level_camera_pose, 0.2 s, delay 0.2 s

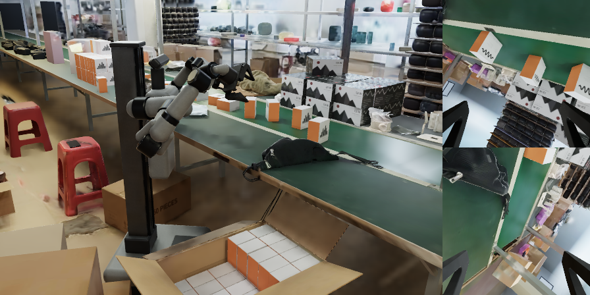R 103 297 1445, 71 57 41, 28 -77 58, 89. L 36 385 1951, 78 63 -8, -25 42 87, 89. Camera 1092, 0 34 94, 100 0 0
R526574611571557541528423558089 L509596738578563492475542587089

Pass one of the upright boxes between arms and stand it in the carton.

R535568620563559551529421554089
